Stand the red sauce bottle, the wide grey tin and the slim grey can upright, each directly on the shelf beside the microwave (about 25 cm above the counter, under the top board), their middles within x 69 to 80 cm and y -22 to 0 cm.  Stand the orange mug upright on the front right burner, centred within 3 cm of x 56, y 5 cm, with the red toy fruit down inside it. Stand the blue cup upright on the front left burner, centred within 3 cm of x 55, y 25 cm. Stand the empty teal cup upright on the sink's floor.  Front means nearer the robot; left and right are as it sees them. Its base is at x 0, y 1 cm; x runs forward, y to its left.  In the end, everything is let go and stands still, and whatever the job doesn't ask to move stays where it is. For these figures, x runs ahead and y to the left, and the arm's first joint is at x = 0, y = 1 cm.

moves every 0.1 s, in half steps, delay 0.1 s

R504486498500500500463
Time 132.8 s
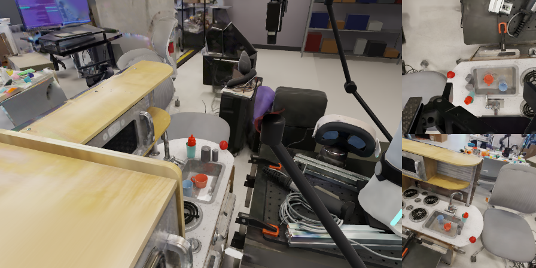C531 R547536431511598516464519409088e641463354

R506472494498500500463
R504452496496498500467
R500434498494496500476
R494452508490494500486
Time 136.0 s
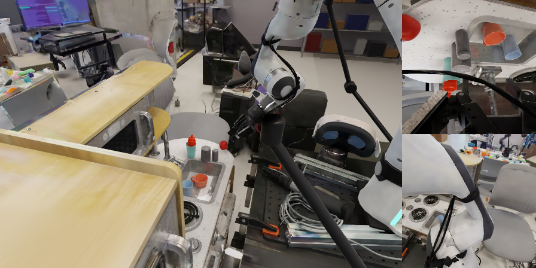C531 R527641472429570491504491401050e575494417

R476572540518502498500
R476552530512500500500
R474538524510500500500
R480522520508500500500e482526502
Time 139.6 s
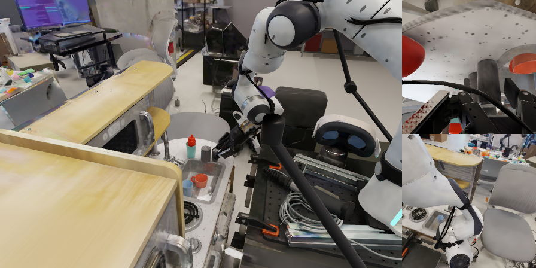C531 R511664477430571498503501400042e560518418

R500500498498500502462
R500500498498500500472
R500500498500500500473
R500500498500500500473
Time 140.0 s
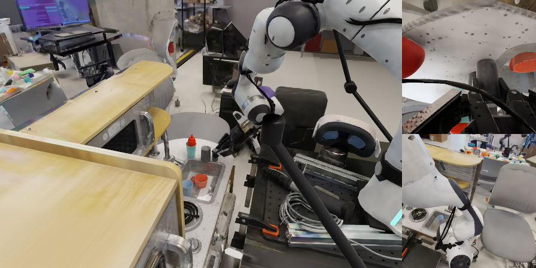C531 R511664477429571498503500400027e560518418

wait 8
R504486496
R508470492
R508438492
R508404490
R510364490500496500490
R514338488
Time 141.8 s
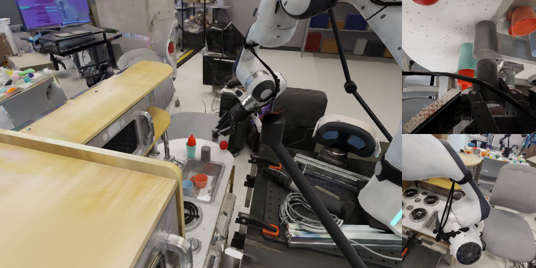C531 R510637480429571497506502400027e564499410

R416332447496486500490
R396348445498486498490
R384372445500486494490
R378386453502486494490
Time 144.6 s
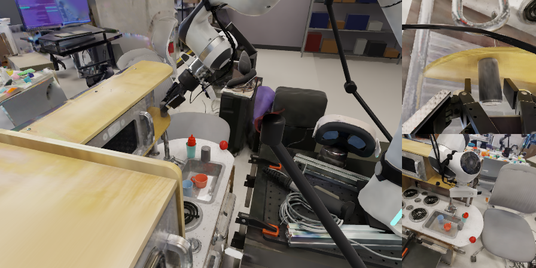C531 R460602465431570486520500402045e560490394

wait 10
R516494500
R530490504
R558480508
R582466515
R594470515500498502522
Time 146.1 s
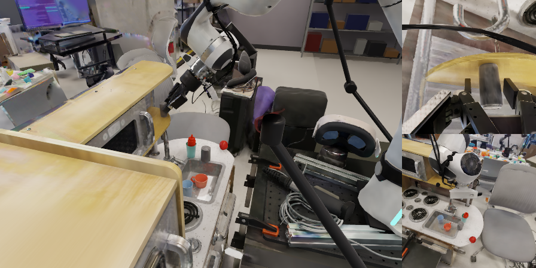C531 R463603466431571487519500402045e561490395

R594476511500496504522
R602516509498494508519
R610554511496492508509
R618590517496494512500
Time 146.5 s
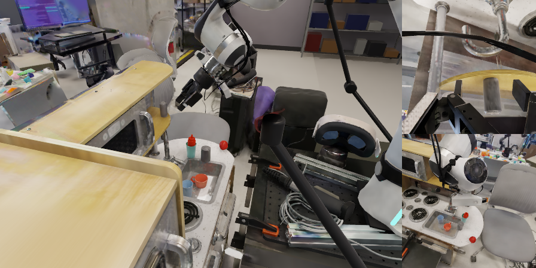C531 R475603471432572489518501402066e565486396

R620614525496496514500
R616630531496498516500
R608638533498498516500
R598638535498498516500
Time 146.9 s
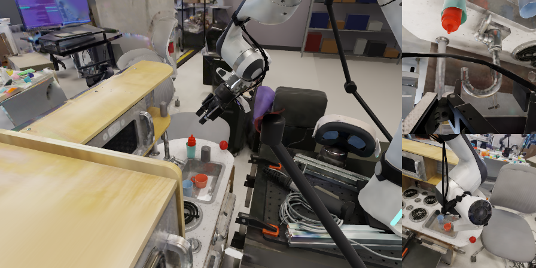C531 R494619474431571486519499402066e566490404

R588634535500496516500
R566614534500498516500e509592580
R548598536502498514500e512588570
R516570530502498514500
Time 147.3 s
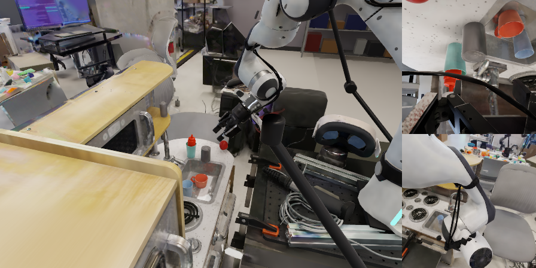C531 R512641477429569485519498402066e566502415

R494548522502498512500
R472530514504498512500
R462520506504498510500
R466508506504498510500
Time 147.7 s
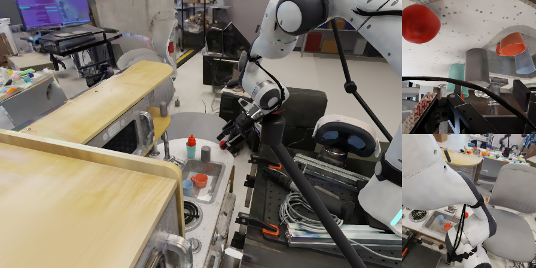C531 R516652479428567484520498402066e567511421

R476502510504500508500
R484498514504500508500
R488496514504500508500
R488496514504500508500
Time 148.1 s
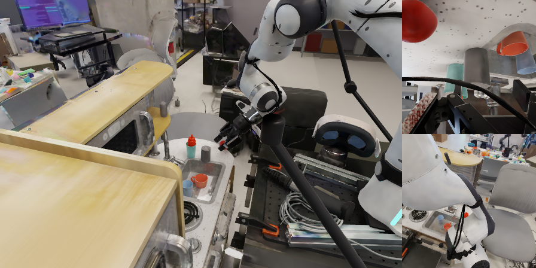C531 R514653478427566483520498402066e566513422

R490494512504500508500
R492496510502500506500
R496496506
R498498506
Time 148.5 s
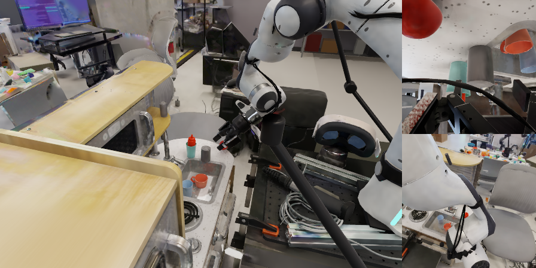C531 R512653479426565484520500402066e566513422

R502498504
R502498502
hold
hold
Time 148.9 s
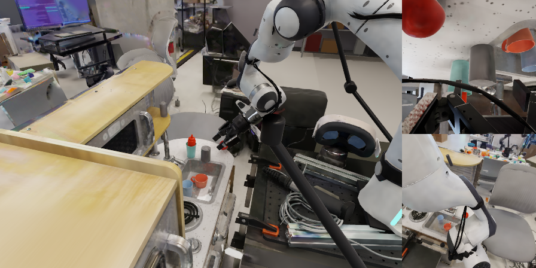C531 R512653480425564484520500402066e566514422

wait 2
R492504500
R484510500
R468524498
R452540492
R444550488
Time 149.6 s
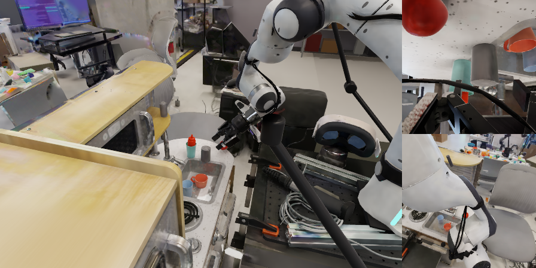C531 R511654480424564484520500402066e565515422

R442556486
R452550490
R462544496500504494500
R474534502502504494500
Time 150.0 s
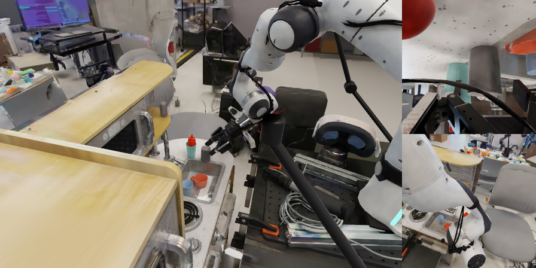C531 R504659478424562483522500402066e563520422

R480526504500504494500
R486520504500504494500e484516490
R488516502500504494500e484512488
R492514502500504494500
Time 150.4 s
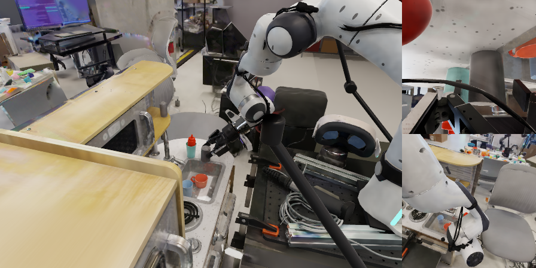C531 R501662477424562483522501402066e562524422

R496512500500504492500
R498508502500504494500
R500508504500504494500
R502508504500504494460
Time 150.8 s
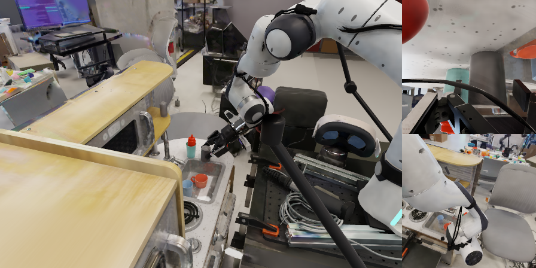C531 R500663477423562484522501402066e561525421

R502508502500504494460
R500506502498502494460
R498504500498502496460
R500502500498500498460e488504488
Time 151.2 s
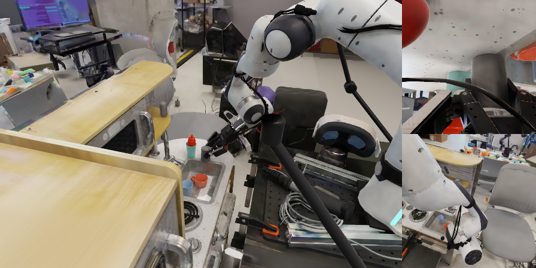C531 R500664477424564485520501402044e560525421

R500502500500500498460e488504490
R504488494500500500460
R508474488
R510442490
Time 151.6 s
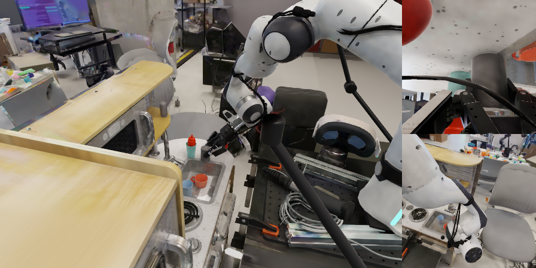C531 R499664478426565485520500402043e559524419

R512408490
R514390488
R516384482
R508384456
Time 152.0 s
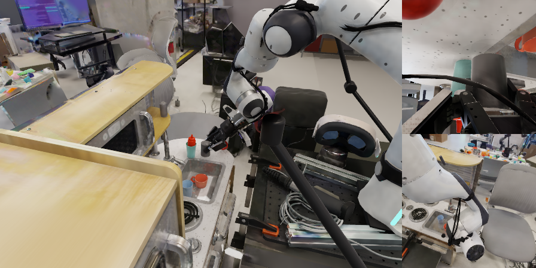C531 R500656480426566487519502402043e558520417

R500386434494500502490
R485374402494502502490
R473362380496504500490
R463352368496506500490
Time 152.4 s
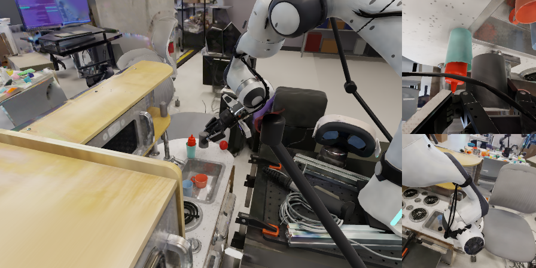C531 R497645477425564487518501402043e559510413

R459344360498508500490
R459342358498510502490
R461344358498510502490
R457350358498510502490
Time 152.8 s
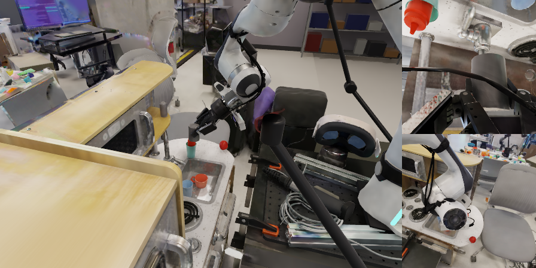C531 R486624459425565490514501401043e562491398

R455354362498510502490
R451372376498508502490
R451388390498506502490
R449424422
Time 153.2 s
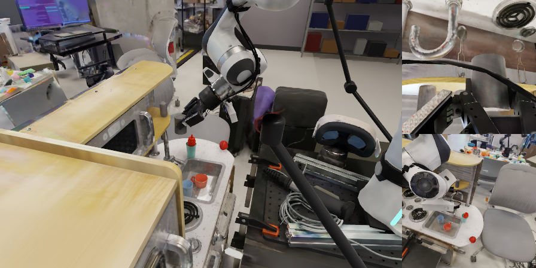C531 R475606442424565494509501400043e569478385

R448454446
R436482470
R420498485
R420506493
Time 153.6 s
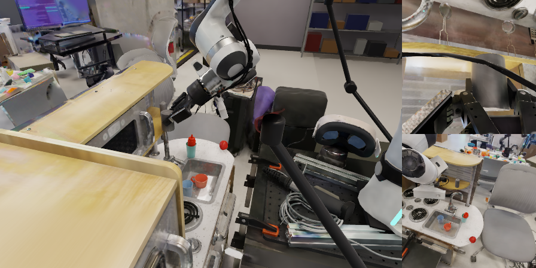C531 R466598433424564493508499400043e571475381

R426512498
R442518500
R456516502
R470516504
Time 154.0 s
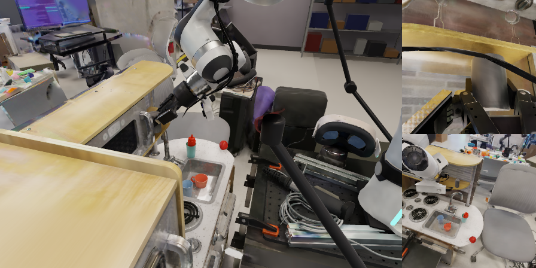C531 R456599432424564493508499400043e565479380

R480514504
R486510502
R492506500
R494502500
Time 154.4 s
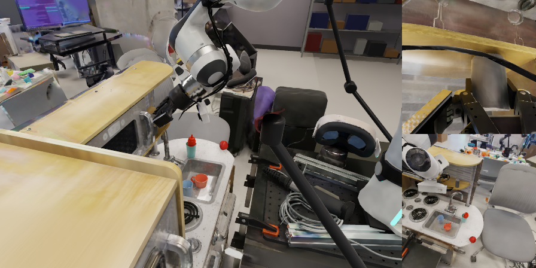C531 R453602432424565493508499400043e562482381

R496498500
R496496498
R498496498
R498496498
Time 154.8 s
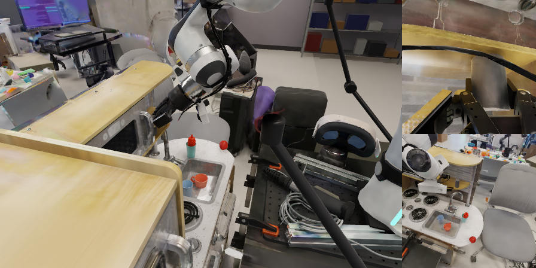C531 R453602432424565493508499400043e562483381

hold
R500496500502502502518
R502496502502502502518
R502496504502500502518
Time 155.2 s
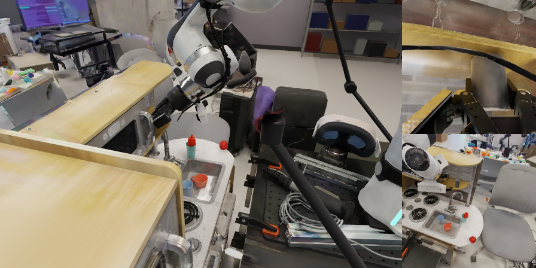C531 R452602431424565494507499400046e562483381

R504496504502498502512
R502496502
R502496500
R500496496
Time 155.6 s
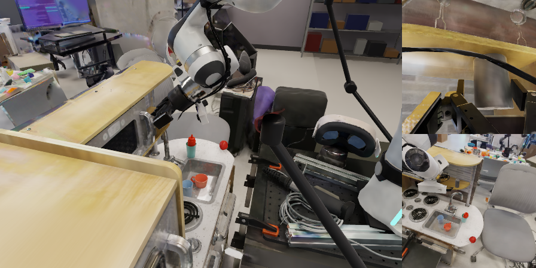C531 R452602432424565495507500400061e562483381

R500496494
R500496496
R500496496
R502496498
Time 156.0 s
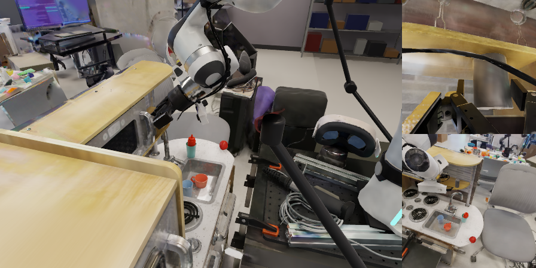C531 R452602432424564495507501400061e562483381

R502498498
hold
R502500498
R502500498
R502500498
R502500498
R504500498
R504502498
R504500498
hold
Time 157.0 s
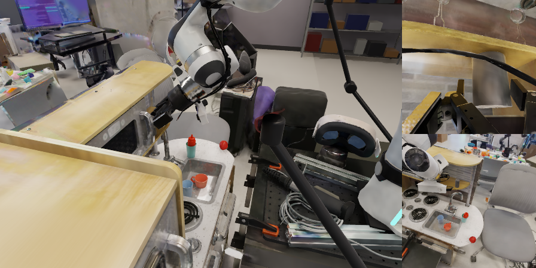C531 R452602432423564495507500400061e562482381

hold
hold
hold
hold
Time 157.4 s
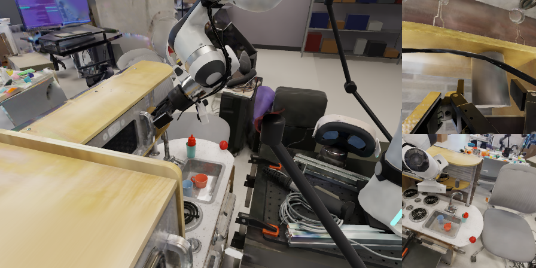C531 R453602432423564495507500400061e563482381

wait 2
R512498502
R524494502
R550484504
R570472504
R576472508
R574476510
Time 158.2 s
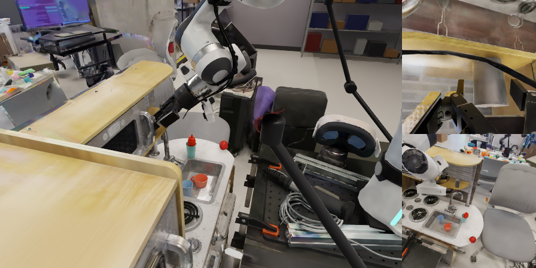C531 R459601433424564495507500400061e566479381

R576502532500496504500
R578526553500494506500
R583556581500492508500
R587578603500490510500
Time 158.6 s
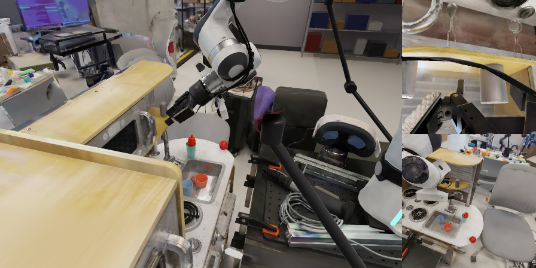C531 R470600438422562494507500400061e571476384

R585596615500488512500
R581610621500486510500
R575620620498486510500
R565624624498486508500
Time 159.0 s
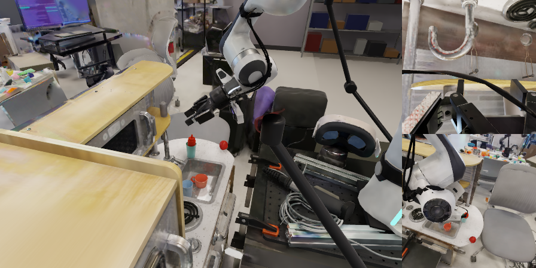C531 R485609455417554492510500400061e570482395

R559628626498484508500
R557632626500484508500
R551632620500484506500
R547630614498484504500
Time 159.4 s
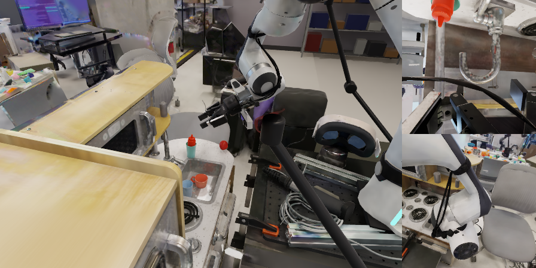C531 R497623473413548489513501401061e567495411

R535616592498484502500
R524604576498486500500
R502586546498486496500
R486572524498488494500
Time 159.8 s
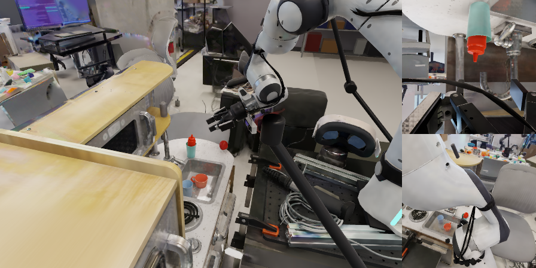C531 R504634486411544487515501401061e568510422

R472560504498488494500
R464550494496490494500
R470542492496492494500
R478538492496494494500
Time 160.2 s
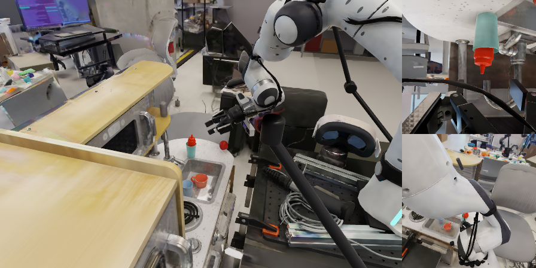C531 R502639489411543485518503402061e568517425

R486534496494496494500
R490532498494496494500
R492532498494496494500
R492530498494496494500
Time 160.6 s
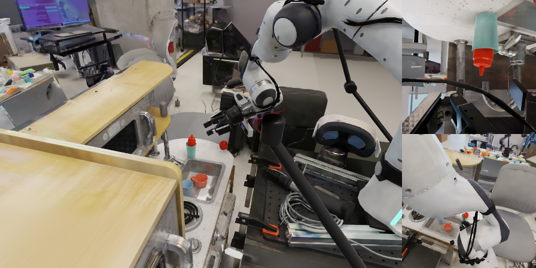C531 R501640489411543484519503402061e567518425

R492528496494496494500
R494522498496498494500
R498514500
R500506502
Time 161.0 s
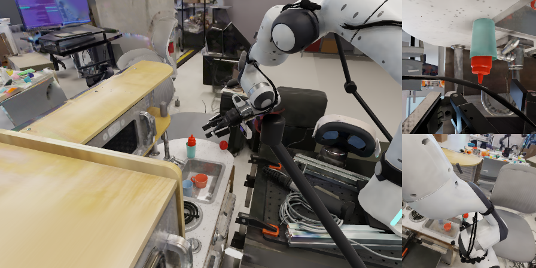C531 R500643488412544482520500402061e566521425

hold
R502496502
R502496500
R502496500
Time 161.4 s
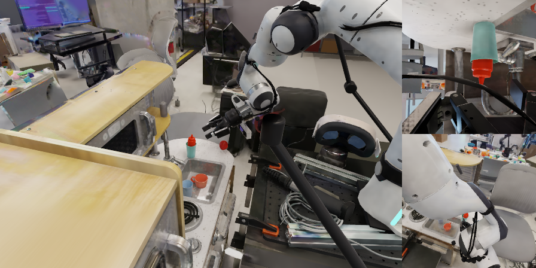C531 R500644489413545482520500402061e566522426

R502494498
R500494498
R500494498
R500494498
R502494498
R502494498
R502496496
